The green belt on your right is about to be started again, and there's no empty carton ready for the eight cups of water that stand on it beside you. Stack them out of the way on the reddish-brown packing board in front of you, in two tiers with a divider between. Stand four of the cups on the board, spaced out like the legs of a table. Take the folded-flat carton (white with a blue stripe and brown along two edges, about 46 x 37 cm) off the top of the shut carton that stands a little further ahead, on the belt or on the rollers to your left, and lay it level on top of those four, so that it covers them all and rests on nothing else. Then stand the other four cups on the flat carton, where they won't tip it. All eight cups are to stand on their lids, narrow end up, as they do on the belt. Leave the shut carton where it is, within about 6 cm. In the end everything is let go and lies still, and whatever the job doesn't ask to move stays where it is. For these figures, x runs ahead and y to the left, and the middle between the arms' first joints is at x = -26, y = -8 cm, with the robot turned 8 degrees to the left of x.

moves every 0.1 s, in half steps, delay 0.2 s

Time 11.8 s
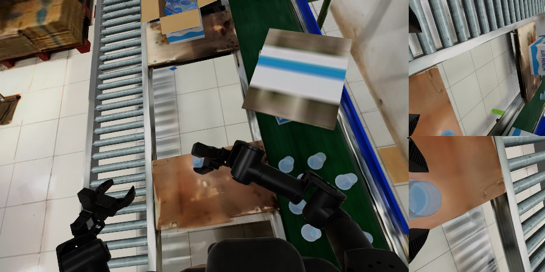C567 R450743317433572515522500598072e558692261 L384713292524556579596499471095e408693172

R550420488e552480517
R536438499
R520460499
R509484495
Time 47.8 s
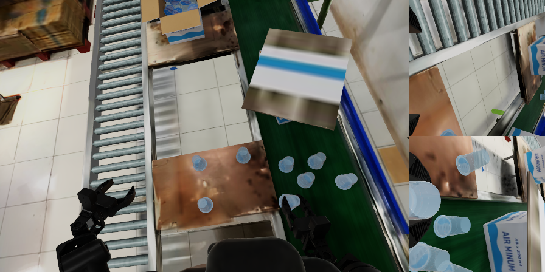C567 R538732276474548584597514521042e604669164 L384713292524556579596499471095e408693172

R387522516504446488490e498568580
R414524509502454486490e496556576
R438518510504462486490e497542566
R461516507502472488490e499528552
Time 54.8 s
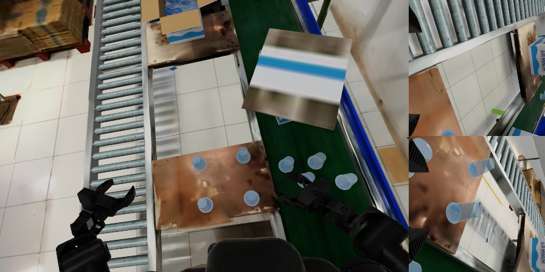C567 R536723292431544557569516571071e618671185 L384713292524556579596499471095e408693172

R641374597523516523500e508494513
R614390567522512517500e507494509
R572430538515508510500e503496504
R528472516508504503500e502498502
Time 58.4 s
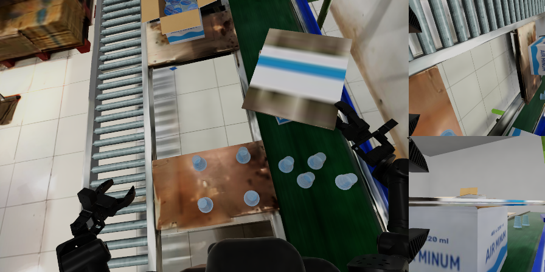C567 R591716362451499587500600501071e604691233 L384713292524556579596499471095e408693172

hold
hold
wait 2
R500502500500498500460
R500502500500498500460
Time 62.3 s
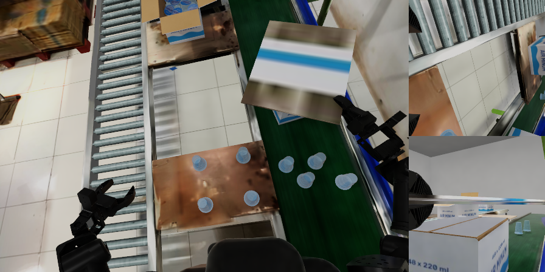C567 R590703361450500587500600501007e605691229 L384713292524556579596499471095e408693172

R388530385498478500494e482526407
R383522364498476500494e480520392
R382512352498476500494e479510384
R389500346500478500494e479498380
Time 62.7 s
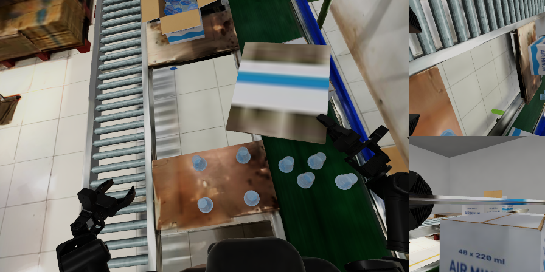C567 R571708342439500579501600500007e602695214 L384713292524556579596499471095e408693172

R399488348500478500494e479486384
R411476361500482502494e479478394
R428472386500486500494e481474411
R447476412500490500494e484476433
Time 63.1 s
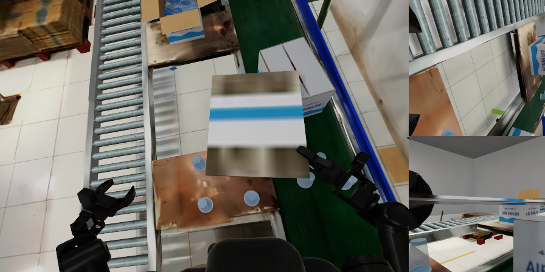C567 R549707311427500568500600500007e598695192 L384713292524556579596499471095e408693172

R470486448500494500494e491484461
R489496478e496494483
R497498496
hold
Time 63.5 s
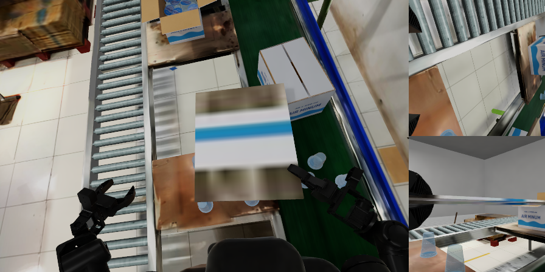C567 R540703296423500563500600500007e596691179 L384713292524556579596499471095e408693172

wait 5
R491514495e506496499
R470542484496496499494e523484497
R447574459494490499494e541470497
R431594427496486499494e549460496
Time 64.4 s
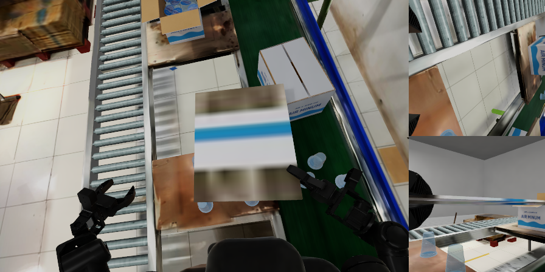C567 R538705295423500563500600501007e597689179 L384713292524556579596499471095e408693172

R428594400498484500494e547456496
R439572393500484502494e541460497
R462544420500488502494e526472499
R485520464e510488499
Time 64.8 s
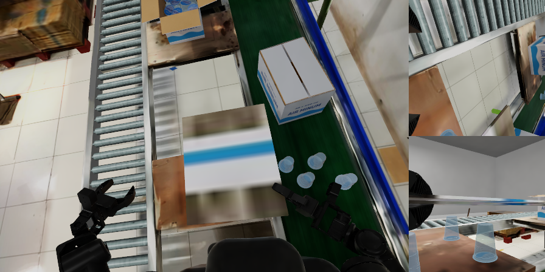C567 R525721280417500556500600501007e605683178 L384713292524556579596499471095e408693172

R497504494
hold
hold
hold
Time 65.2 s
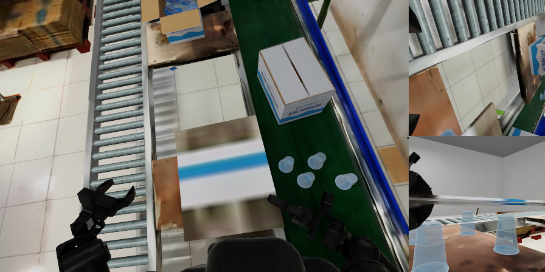C567 R522725273415500553500600500007e608680178 L384713292524556579596499471095e408693172

R502508500
R502514500
R500512500
R500510500
R500510502
R500512502
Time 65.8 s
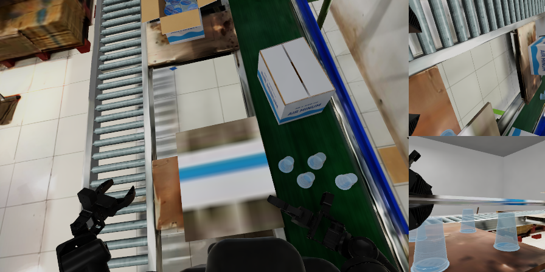C567 R522727273415500553500600500007e608680179 L384713292524556579596499471095e408693172

R500510502
R500508502
R500508502
R500508500
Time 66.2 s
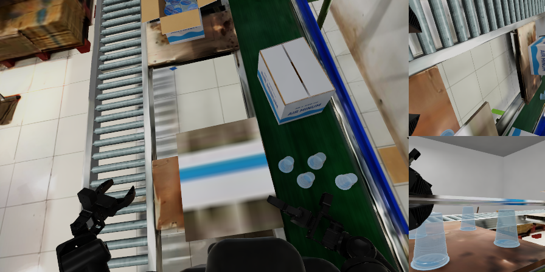C567 R522729273415500553500600500007e607681179 L384713292524556579596499471095e408693172

R500508500
R500508502
R502506502
R502506502
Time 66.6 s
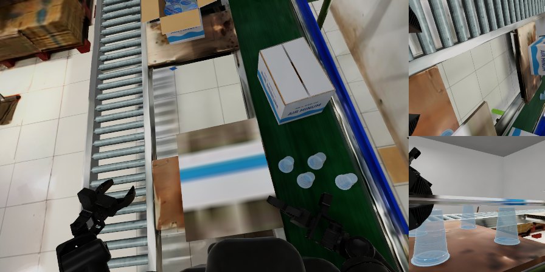C567 R522731273415500553500600500007e606682180 L384713292524556579596499471095e408693172

R500508502
R500510500
R500512500
R500512500
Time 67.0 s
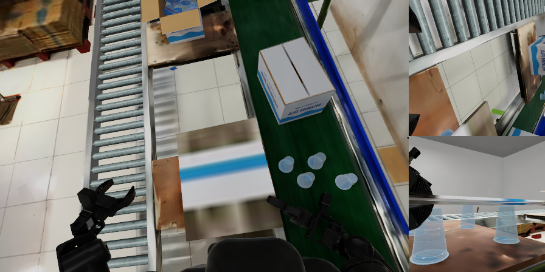C567 R522732273415499553499600501007e606683180 L384713292524556579596499471095e408693172

R500508500
R502504500
hold
hold
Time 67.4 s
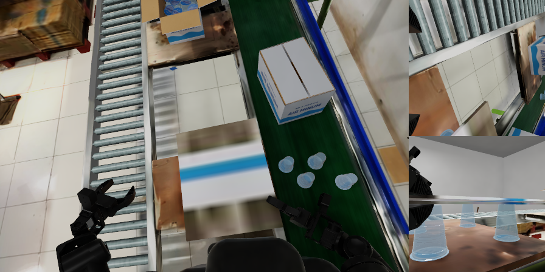C567 R522733273415499553499600500007e606683180 L384713292524556579596499471095e408693172

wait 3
R500502500500500500534
R500502500500500500534
R500502500500500498527
R500504500500500498511
hold
hold
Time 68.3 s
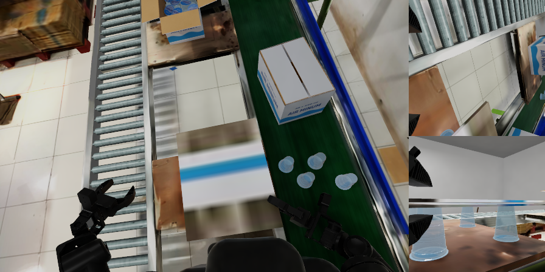C567 R522733273415499553499600501038e606683181 L384713292524556579596499471095e408693172

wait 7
R520502486e520480501
R561502462e561440510
R589504439e588408523
R572506445e569420527
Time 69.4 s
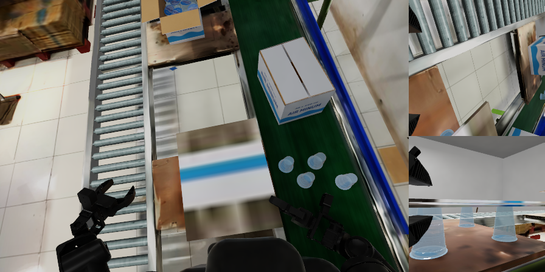C567 R526733272416498553499600502039e608681181 L384713292524556579596499471095e408693172

R528506467e528462514
R504502488
hold
hold
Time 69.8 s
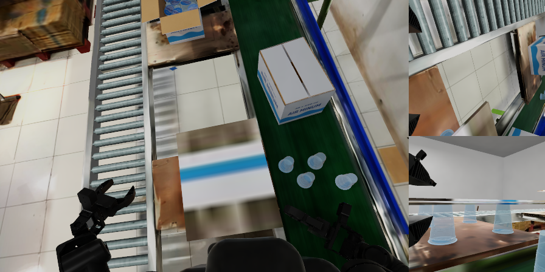C567 R537734264415500553500600501039e620668185 L384713292524556579596499471095e408693172

hold
R500486498
R500476498
R500456500500500500522
R500440500500500500522
R500448498500500500527
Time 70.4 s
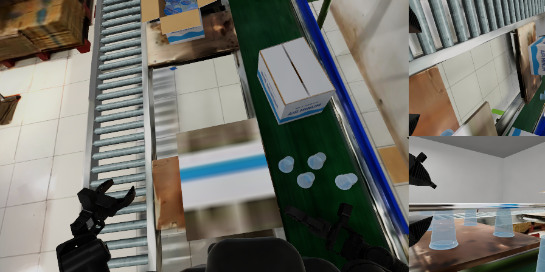C567 R537730264415499553500600501042e621666185 L384713292524556579596499471095e408693172

R500466498500500500517
R500484500500498500509
R500496500
hold
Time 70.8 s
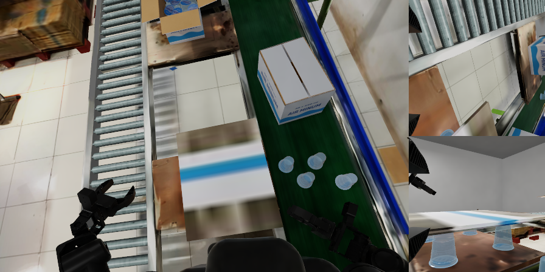C567 R537721264415499553499600501070e624659184 L384713292524556579596499471095e408693172

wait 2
R500500500500500498500e498500498
R501504504505500493500e495502491
R503508506512500487500e490508485
R508510513517500480500e485512478
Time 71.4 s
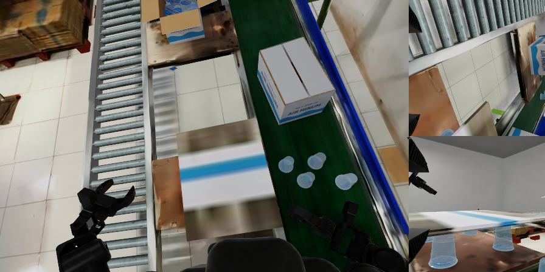C567 R537721264415500553501600502071e624659184 L384713292524556579596499471095e408693172

R515514522521500475500e480514471
R523518527524502469500e474518468
R534526535525504461500e470518464
R545528540528508457500e467520461
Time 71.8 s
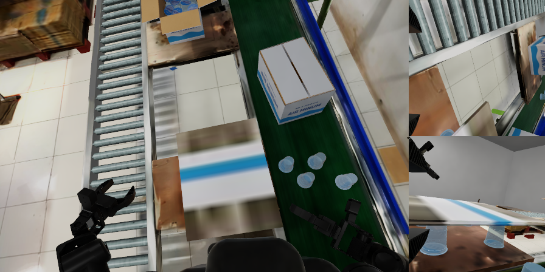C567 R539725266415507552518597515071e620661179 L384713292524556579596499471095e408693172

R561530546528510453500e463522461
R575532546525512449500e459522460
R591530548525516445500e455520460
R603526546523518445500e453520462
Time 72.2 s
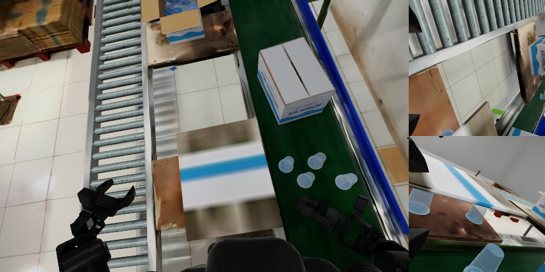C567 R550732274423525559550581530071e613665171 L384713292524556579596499471095e408693172

R614522541519520446500e452520466
R623516534515522445500e452518468
R624510524513524447500e451516472
R621502516512522451500e455514474
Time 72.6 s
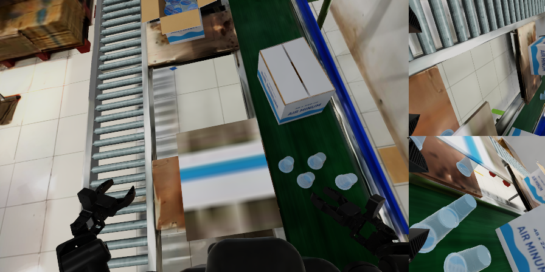C567 R572739282447543573582548532071e603669163 L384713292524556579596499471095e408693172

R612498506508520457500e458512478
R601494501505520462500e464510483
R581492496504516470500e470508486
R559492496503512478500e477506491
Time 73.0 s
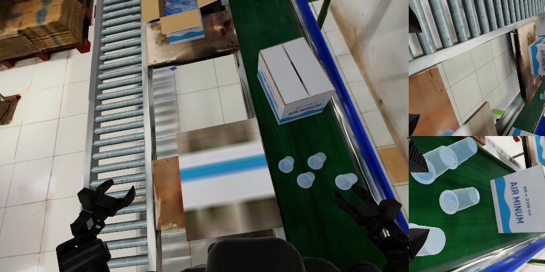C567 R596741284476552582597514520071e594672158 L384713292524556579596499471095e408693172

R536492499504508486500e486504496
R514494502e494502499
R504498501
hold
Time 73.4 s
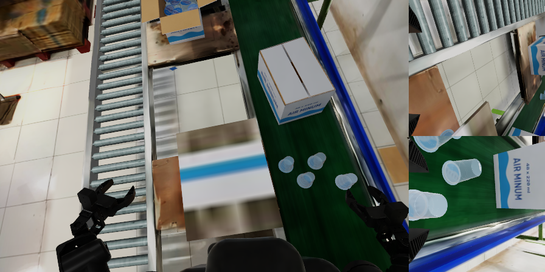C567 R607740283489553584599500513071e590673156 L384713292524556579596499471095e408693172

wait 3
R504520519e506520519
R502566559e513564558
R492596594e514590593
R485578587e511572584
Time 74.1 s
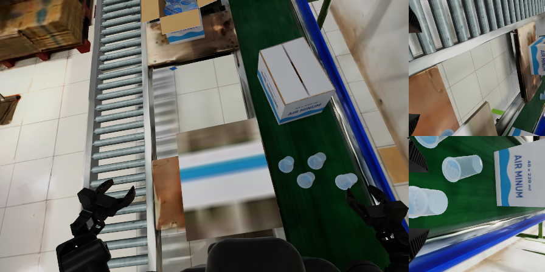C567 R608744286490553584599499512071e590676159 L384713292524556579596499471095e408693172

R490534543e505532541
R499508510
hold
hold
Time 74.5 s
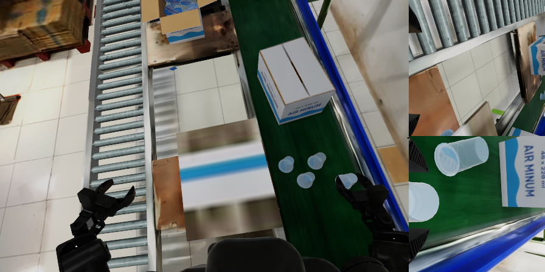C567 R606756298490553584599500512071e592687171 L384713292524556579596499471095e408693172

hold
R498500502500498500460
R498500500500498500460
R500500500500500500461
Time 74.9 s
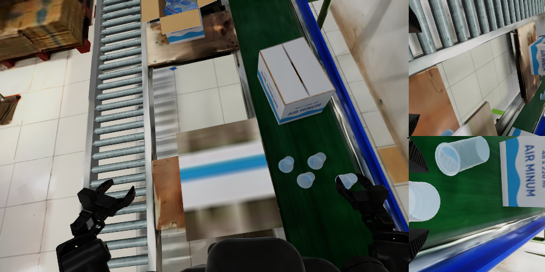C567 R606756298489553584599500513068e592687171 L384713292524556579596499471095e408693172

R500500500498500500479
R500500500498500500483
R500500500500500500483
R500500498500500502483
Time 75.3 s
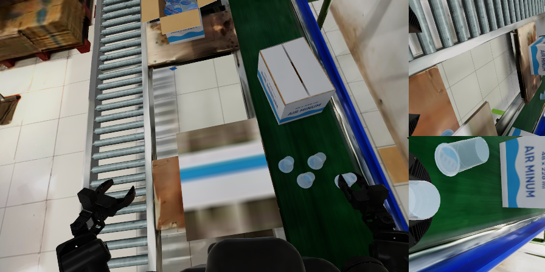C567 R606756298489553584599500513042e593687171 L384713292524556579596499471095e408693172

hold
hold
hold
hold
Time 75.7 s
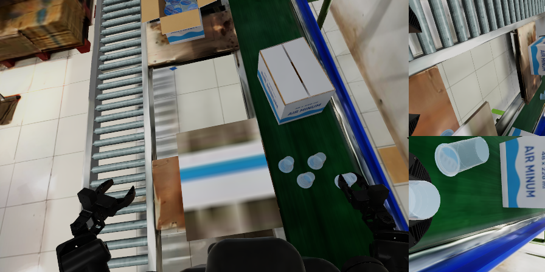C567 R606756298489553584599500513042e593687172 L384713292524556579596499471095e408693172

R497494508500502502490e500502502
R491474525501504506490e501506508
R479446550504504513490e504512519
R466416572508504517490e508516529
R450396578508500519490e512518536
R428384571507494521490e511518540
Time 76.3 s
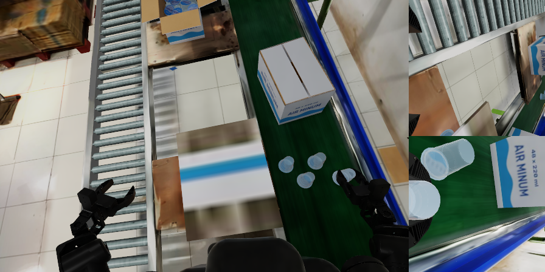C567 R603750304487553584599508510042e593689174 L384713292524556579596499471095e408693172

R414380559506490519490e511518542
R404384542504484515490e511516542
R400390523505480511490e511514540
R412408507501482506490e508510533
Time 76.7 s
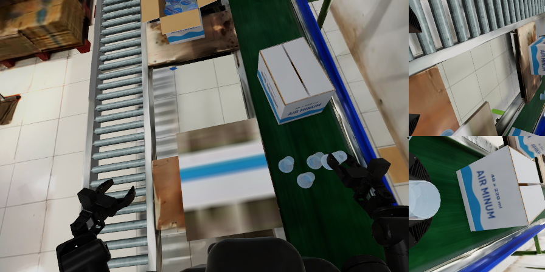C567 R587729316475549584596523515042e595692181 L384713292524556579596499471095e408693172

R432430497501484504490e507508527
R460454499504490501490e504504517
R486482500e501502508
R498492502
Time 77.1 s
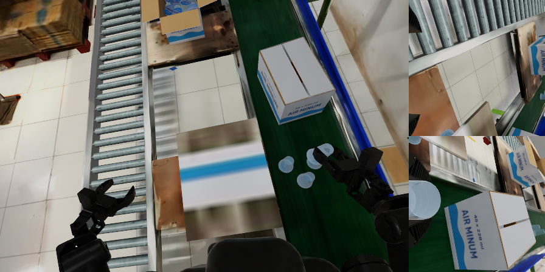C567 R571714317463547580592528527042e597694187 L384713292524556579596499471095e408693172

R500496502
R500496502
R500494502
R498494502
R498496502
R498496504
R499496504
R500496502
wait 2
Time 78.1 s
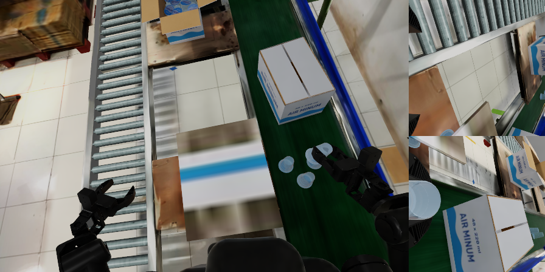C567 R570712317462547580592528527042e597694188 L384713292524556579596499471095e408693172

R494498503500498502490e499502506
R477502509499496504490e496508516
R449506518501492504490e490516527
R422510524501488506490e485522538
R399510529501484510490e479528552
R379508533501480508490e474530563
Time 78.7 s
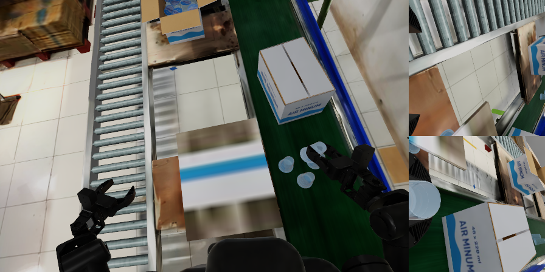C567 R563713319458546578590530531042e596696192 L384713292524556579596499471095e408693172

R355504530501474508490e470530573
R337498525503470506490e467526580
R326494518506468503490e465522584
R318488507506464501490e462516588
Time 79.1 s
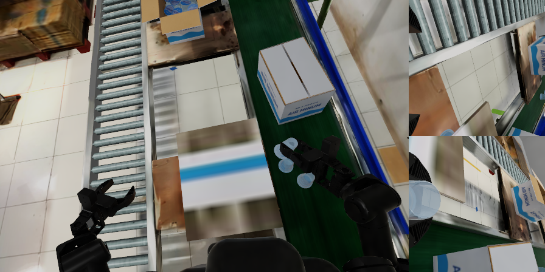C567 R538716325444543571583534545042e591702205 L384713292524556579596499471095e408693172

R317484496506462497490e460510594
R322484485509462491490e460504594
R330486474511462489490e460496588
R345490466514462486490e463490584
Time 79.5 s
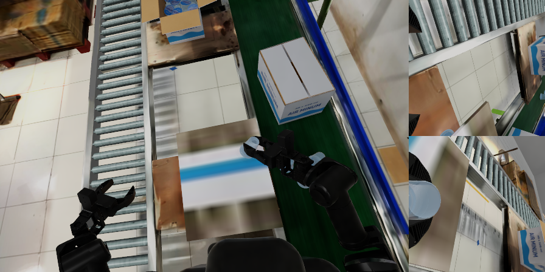C567 R502714325429542556569530565042e583705222 L384713292524556579596499471095e408693172

R364496460514464482490e466486578
R382500459514468482490e469482571
R402504459516472482490e472482561
R424508466514478482490e477482551
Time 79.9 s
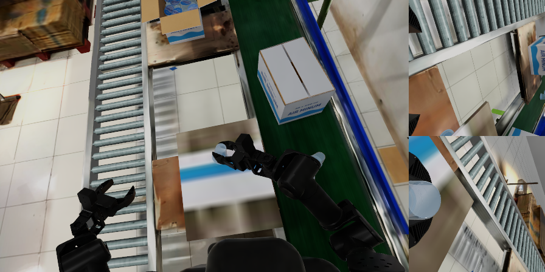C567 R472714318421547541553516583042e576703239 L384713292524556579596499471095e408693172

R443508470512482485490e480482542
R462506481511486489490e486486530
R477504489507492493490e492492517
R488498496e495496509
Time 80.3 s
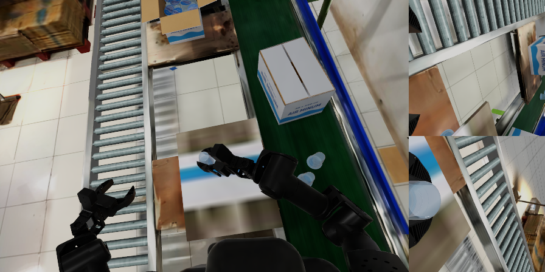C567 R458716312422552533541503591042e572699248 L384713292524556579596499471095e408693172

R496496501
hold
hold
hold
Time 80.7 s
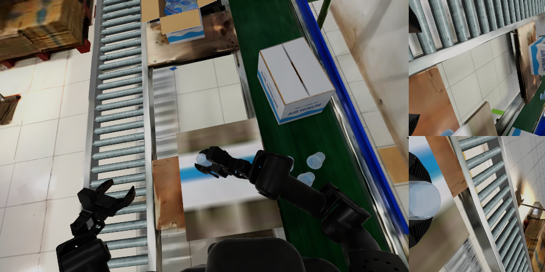C567 R456716311422554532539500592042e571699250 L384713292524556579596499471095e408693172

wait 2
R498510500
R498522500
R502532498
R502528496
R501516496
R500508498
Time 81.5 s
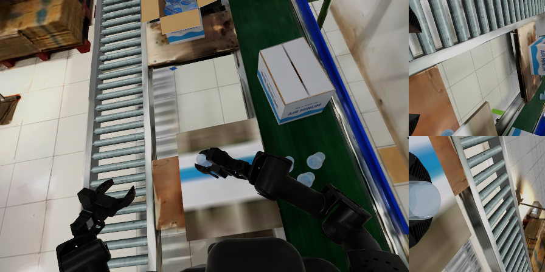C567 R456720311422553533539499592042e572699249 L384713292524556579596499471095e408693172

R500504498500500500531e509494507
R502504498498500500531e509494507
R504502502500500500525
R504506501500500500510
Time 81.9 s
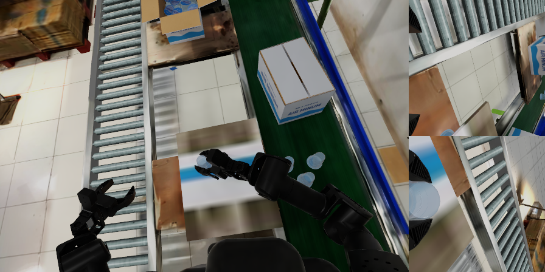C567 R456721311422553533539500592054e573699249 L384713292524556579596499471095e408693172

R502508498
R502508498
R502506498
R502506498
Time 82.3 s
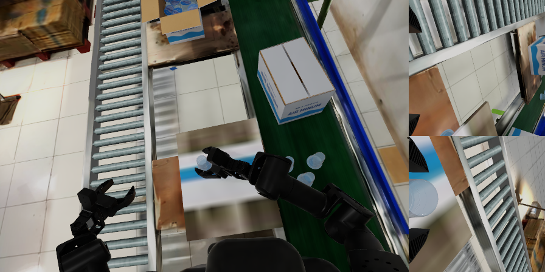C567 R456720311421552533539500592072e573698250 L384713292524556579596499471095e408693172

R509496493
R517484492
R534456486
R547436482
R551424480
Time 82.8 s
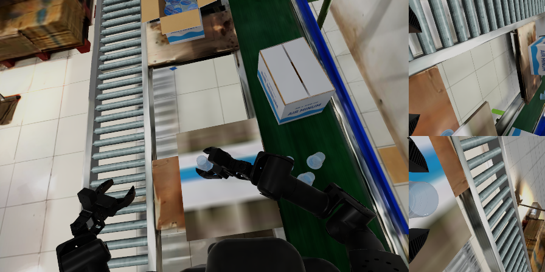C567 R458717310421553532538500592072e575698250 L384713292524556579596499471095e408693172

R551424480
R538446487
R525466495
R513490496e511490509
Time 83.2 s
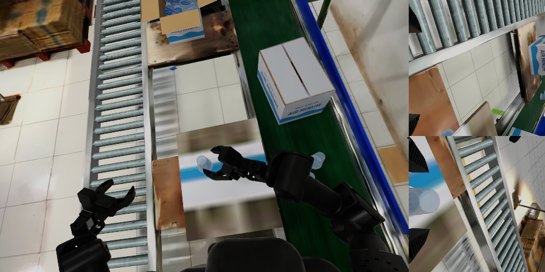C567 R467703306421553532538500592072e578697250 L384713292524556579596499471095e408693172

R504498499e511492509
R504504502
R502504500
R502506498
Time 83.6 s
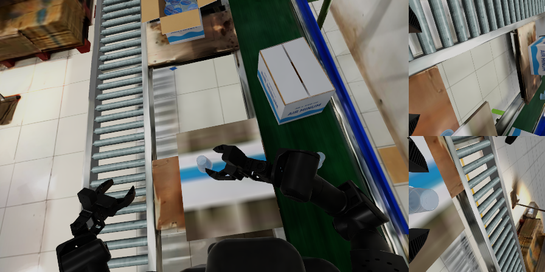C567 R470699305421552533538500592072e580696251 L384713292524556579596499471095e408693172

R502506498
R502506500
R502504500
R502506498
R502504498
R502504500
R502504498
R502504498
R502504498
R502504498
R502504500
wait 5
R504502502498500502500e501502496
R508502515495504507500e504508484
R520500533492510517500e510516467
R536504547489514523500e517522448
R561514560488520527500e521524432
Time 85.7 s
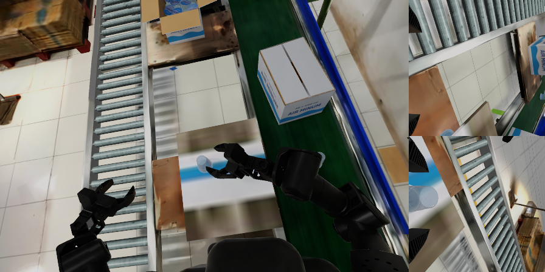C567 R471699307420550533540504592072e580697248 L384713292524556579596499471095e408693172

R586524566490522529500e525526417
R617542566493524525500e529522403
R646556557495526520500e532514395
R671570536500524512500e533506387
